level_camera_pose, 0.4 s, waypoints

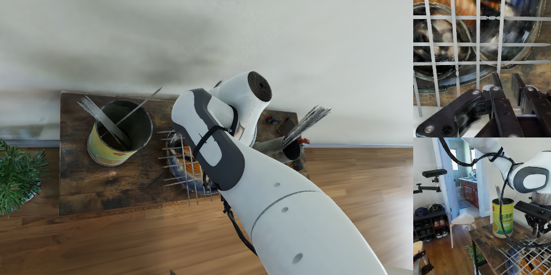R 292 674 247, -5 100 4, -98 -4 -20, 19. Camera 769, 47 84 27, 87 -49 0
R573669312495600504402496480019

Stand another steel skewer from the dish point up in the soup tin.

R574671316499600506402500481018
